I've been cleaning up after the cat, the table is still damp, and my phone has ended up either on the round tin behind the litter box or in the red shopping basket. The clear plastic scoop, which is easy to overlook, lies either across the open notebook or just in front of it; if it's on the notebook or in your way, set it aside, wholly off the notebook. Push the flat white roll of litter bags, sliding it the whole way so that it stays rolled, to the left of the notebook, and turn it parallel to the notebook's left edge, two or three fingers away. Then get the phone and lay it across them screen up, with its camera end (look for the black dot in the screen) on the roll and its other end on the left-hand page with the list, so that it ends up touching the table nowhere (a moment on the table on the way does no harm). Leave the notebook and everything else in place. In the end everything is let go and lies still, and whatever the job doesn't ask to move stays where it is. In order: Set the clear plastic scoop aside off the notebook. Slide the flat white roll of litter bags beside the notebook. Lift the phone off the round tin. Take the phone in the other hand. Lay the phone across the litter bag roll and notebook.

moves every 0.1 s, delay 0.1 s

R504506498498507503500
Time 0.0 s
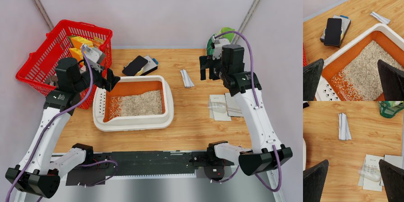C561 R566662380495556582598488514088 L460655370559526576580498439088

R508512497497515505500
R512518495495522507500
R515522494494526508500
R516522494494528509500
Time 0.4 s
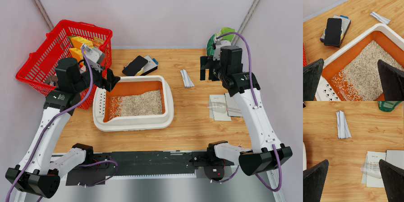C561 R569666379504560580600494499088 L460655370559526576580498439088

R517522494494530509500
R517523494494530509500
R517523493494531509500
R518523492493531509500
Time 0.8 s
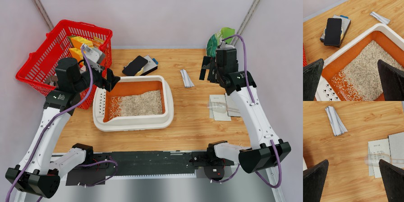C561 R572672378516565574597501478088 L460655370559526576580498439088

R519523492493531508500
R519523491493531508500
R520521491494531508500
R523520490495532507500
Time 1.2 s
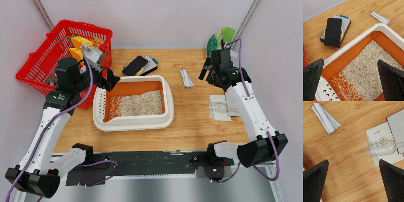C561 R575680377528574562587507451088 L460655370559526576580498439088

R524520490495532507500
R525521490495532507500
R525523489494531507500
R525524489494531506500
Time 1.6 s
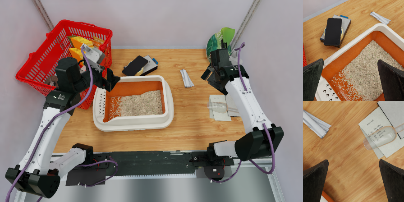C561 R580686375536579550572510432088 L460655370559526576580498439088

R525526488493531506500
R525528487493530506500
R526530486492530506500
R526531485492530507500
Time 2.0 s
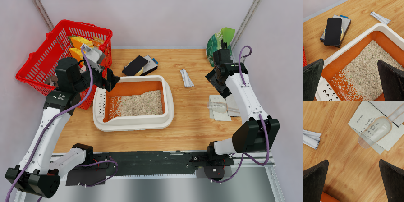C561 R587694374542585533547510413088 L460655370559526576580498439088

R525531485492529507500
R523533485492528508500
R522533484492528509500
R519532485492526509500
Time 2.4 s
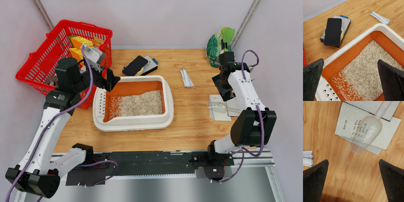C561 R594702372542589518525508404088 L460655370559526576580498439088

R517528486493523508500
R513523488494520506500
R508516489495514504500
R507513490495512503500
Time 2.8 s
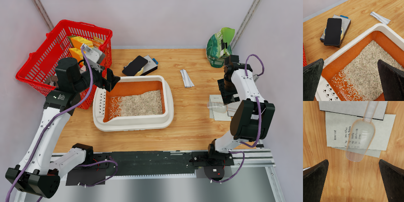C561 R599710371538592506504505400088 L460655370559526576580498439088

R506512490495510503500
R507512489495510503500
R507512489494510503500
R507511489495510503500
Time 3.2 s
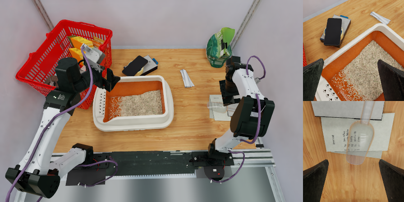C561 R600712370536593503498504400088 L460655370559526576580498439088

R507511489494509503500
R506511489495509503500
R504508490495507502500
R502506491496505501500
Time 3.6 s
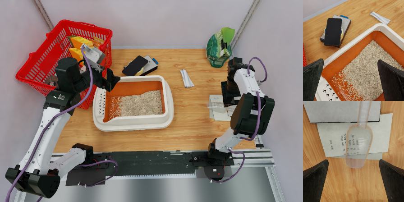C561 R602714370534594499491502400088 L460655370559526576580498439088

R502504491496503501500
R502503491496503500500
R502503491496502500500
R502503491496502500500
R502503491495502500500
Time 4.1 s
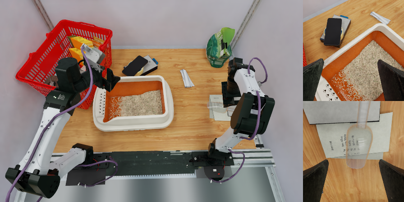C561 R602715370534594499489502401088 L460655370559526576580498439088

R501503491496502500500
R500502493496501500500
R500499496
R501498498
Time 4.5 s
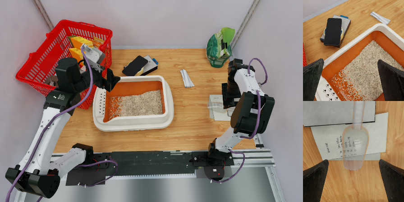C561 R602716368533594495488499401088 L460655370559526576580498439088

R501498499
R502498501
R502498502
R502498502
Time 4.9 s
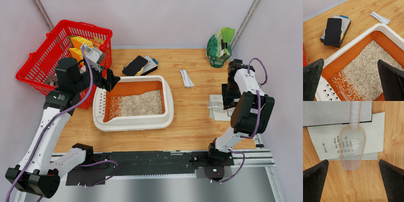C561 R602716367533594493488497401088 L460655370559526576580498439088

R502498502
R501498502
R501499502
R501499503
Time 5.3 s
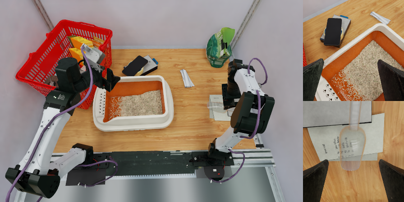C561 R602716367533594494487498401088 L460655370559526576580498439088

R501499503
R500499503
R500499503
R501499502
R500499502
R500499502
R504510502502505500500
R508520502503509500500
R508521502502509500500
R504527498501507500500
R500527498500504500500
R499527497
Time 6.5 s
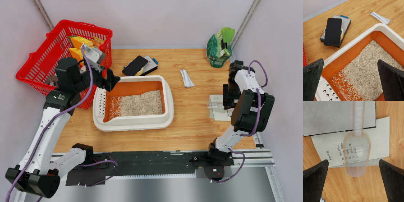C561 R604721368533594493481500402088 L460655370559526576580498439088

R499521498
R499520498
R499517497
R498518496
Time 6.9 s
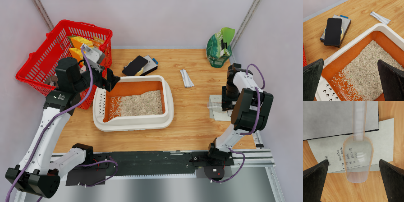C561 R605725369534594494480501402088 L460655370559526576580498439088

R498518495
R498518495
R498518494
R498517494
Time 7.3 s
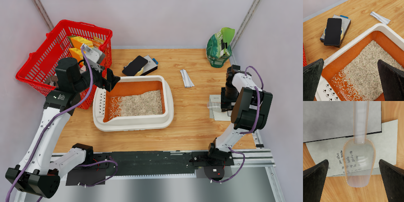C561 R605728369534594494480501402088 L460655370559526576580498439088

R497513494
R497510494
R497509494
R497508493
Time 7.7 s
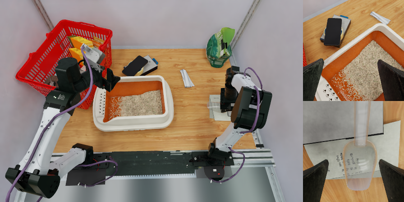C561 R605729369534594494480501402088 L460655370559526576580498439088

R497508493
R497507494
R498504497
hold
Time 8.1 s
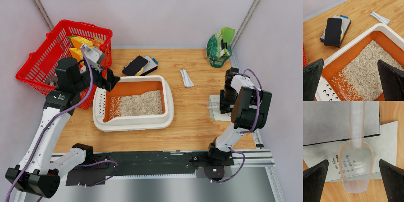C561 R604731368533594493479500402088 L460655370559526576580498439088

hold
hold
hold
R500500499500500500460
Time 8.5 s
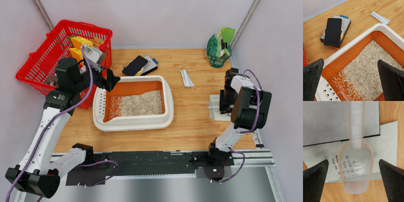C561 R604731368533594493479500402088 L460655370559526576580498439088

R500500499500500500460
R500500499500500500460
R500499500500500500460
R500499500500500500460
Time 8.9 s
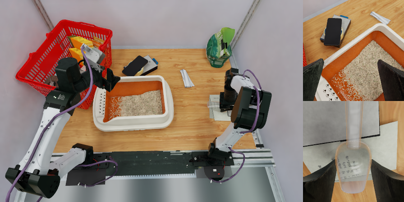C561 R604731368533594493479500402059 L460655370559526576580498439088

R500499500500500501460
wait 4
R499484499
R499468497
R497459482500499500490
R496452469501498500490
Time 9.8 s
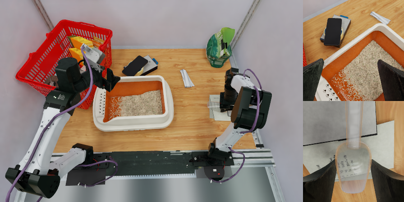C561 R604726366533594492479499402059 L460655370559526576580498439088

R495463455501495500490
R494479446499492501490
R493497447495491502490
R492505450495489502490
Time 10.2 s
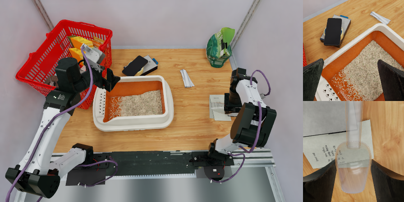C561 R604719354534594495482502402059 L460655370559526576580498439088

R493505455497488502490
R494505460498489502490
R496510470500491501490
R496516479501493501490
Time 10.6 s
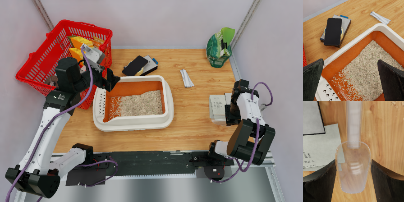C561 R602721339534594494490498401059 L460655370559526576580498439088

R495521483500494502490
R497518489502495501490
R500512496504496500490
R501510502505497500490
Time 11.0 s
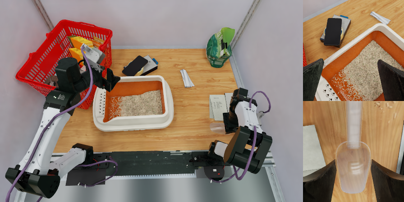C561 R601727333534594493493495400059 L460655370559526576580498439088

R501509505504498500490
R501510506504498501490
R500510506503498501490
R500511506503498501490
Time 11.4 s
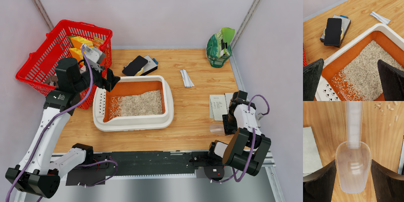C561 R602730333534594494493496400059 L460655370559526576580498439088

R500511506503498501490
R500509505503498501490
R500506505502498501490
R500503505
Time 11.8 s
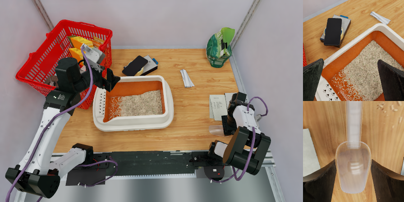C561 R602732333534594495493497400059 L460655370559526576580498439088

R500502505
R499502505
R499501504
R499501504
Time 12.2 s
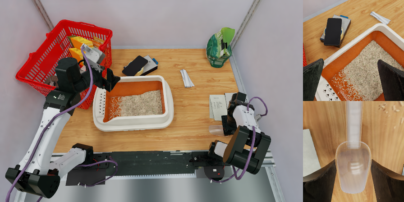C561 R602732334534594495494497400059 L460655370559526576580498439088

R499501502
hold
hold
hold
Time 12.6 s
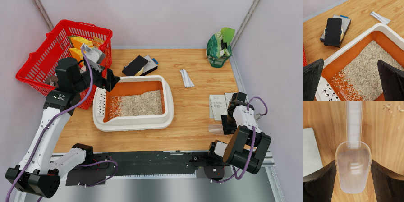C561 R601732334533594497495498400059 L460655370559526576580498439088

hold
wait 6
R500500500500501500514
hold
hold
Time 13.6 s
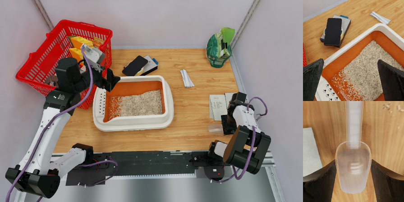C561 R601732334533594497495498400070 L460655370559526576580498439088

R500500500500500500490
R500500500500500500488
R500500500500500500490
hold
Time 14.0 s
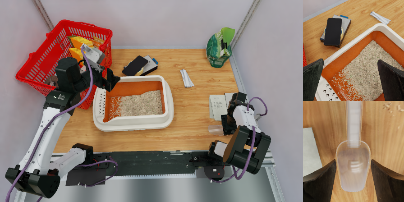C561 R601732334533594497495498400060 L460655370559526576580498439088

hold
hold
R500500500501500500529
R500500500501500500529
R500500500500500500522
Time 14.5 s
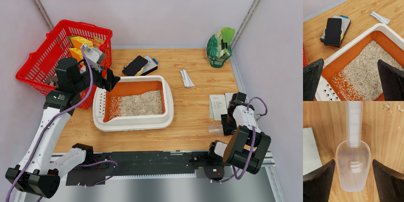C561 R601733334533594496495498400087 L460655370559526576580498439088

hold
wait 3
R500484501
R500469501
R501454503
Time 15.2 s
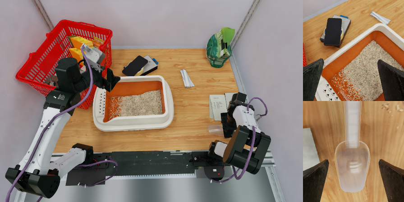C561 R602729334533594497495498400088 L460655370559526576580498439088

R501459503
R492475511500495500500
R483492519498489501500
R478497530499485501500
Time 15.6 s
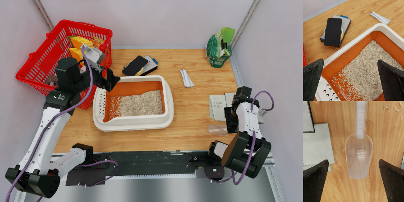C561 R599723338533594500502499400088 L460655370559526576580498439088

R479495541502484500500
R482494547505485499500
R482493550506485499500
R482494553507485499500
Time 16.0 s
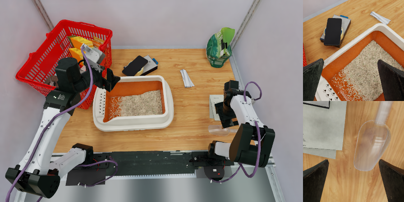C561 R593723347533594504518498402088 L460655370559526576580498439088

R481494553507484499500
R481494552507484499500
R480494553507482499500
R479493554507481499500
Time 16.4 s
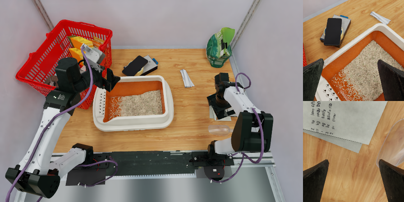C561 R587723359532594512533501406088 L460655370559526576580498439088

R479493553507480500500
R478494553507479500500
R478494553507478500500
R480494547506480500500
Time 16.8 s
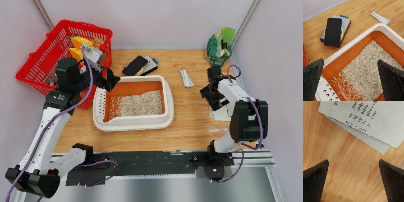C561 R579724374528594521551504414088 L460655370559526576580498439088

R479494547507477500500
R479493547507474500500
R479493546508471499500
R479493545508469500500
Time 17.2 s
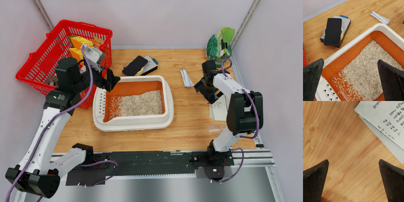C561 R575724383523593528566506425088 L460655370559526576580498439088

R482493538508468500500
R484492533508468500500
R485491530509467500500
R486491529509467500500
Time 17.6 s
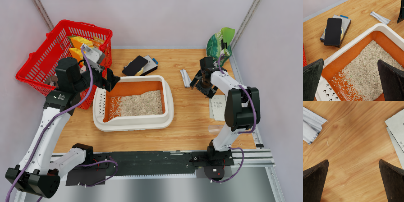C561 R570724389512592537586509449088 L460655370559526576580498439088

R486491529509467500500
R486493529509467500500
R487492529509467500500
R488490530510467500500
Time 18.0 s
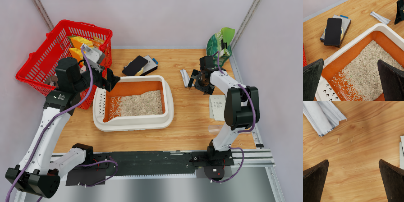C561 R567725392502591541596510473088 L460655370559526576580498439088

R489489531510467500500
R489489531511468500500
R489490530511467501500
R488490529510467501500
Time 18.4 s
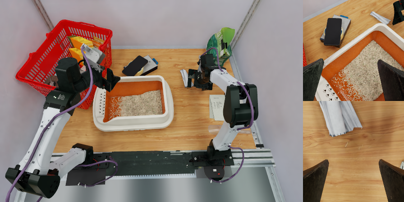C561 R564725397488590543599511504088 L460655370559526576580498439088

R488489529510467501500
R488489529510467501500
R487490526510467501500
R488491523509467501500
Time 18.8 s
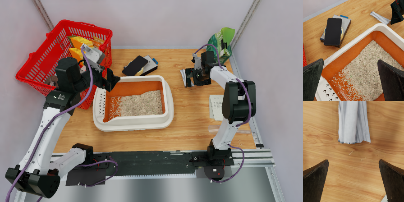C561 R562725402477587543595511529088 L460655370559526576580498439088

R488492521508467501500
R488492519507467502500
R488493517506469502500 L503510511497500503500
R488493514506472502500 L505521521493500506500
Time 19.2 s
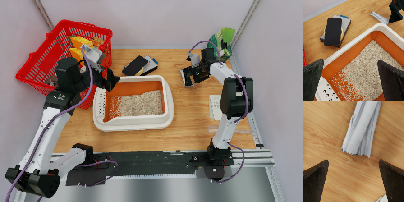C561 R560724407465585538582509557088 L460656370559527576580498439088

R489494511505474502500 L507530531490500509500
R489493510505475502500 L509533536489500511500
R489493511505476503500 L509529534490501512500
R490494512505477503500 L509523531492501511500
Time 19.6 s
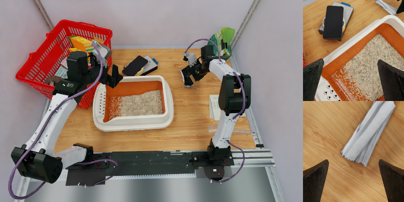C561 R558724410458584533568506573088 L462670382555545570580495441088

R490494511504477503500 L509517531494502511500
R490494510504477503500 L509519532493502511500
R489494509504477503500 L509524532492502512500
R489494507503477503500 L509526532491501512500
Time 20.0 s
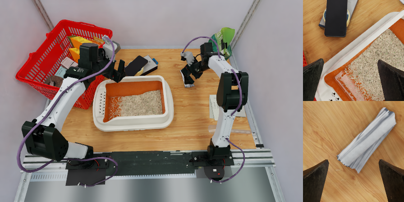C561 R556724413452584526553504584088 L464678393550557565580497441088

R489495507503477503500 L509526531490501512500
R489495507503477504500 L509525532490501512500
R488496506503477504500 L508524532490502512500
R488496505502477504500 L508525531489502512500
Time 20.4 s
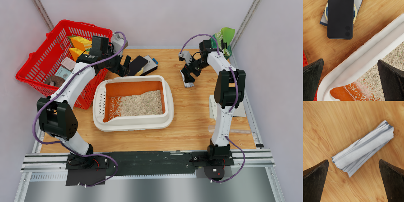C561 R555724415449584520539501592088 L466686403545568559581498441088

R488495505502478504500 L508526529489502512500
R487498508502480504500 L508528528488502512500
R486502510501483505500 L508529525488502512500
R485504511500486505500 L506528522488502512500
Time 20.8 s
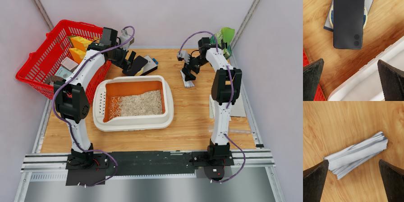C561 R554725420447583514522498597088 L468695416538577551581499441088

R485503507499489505500 L504521511490502510500
R485504506498492505500 L502520501492502507500
R485502506499494505500 L501518493495502505500
R484502509499495505500 L502515494497502503500
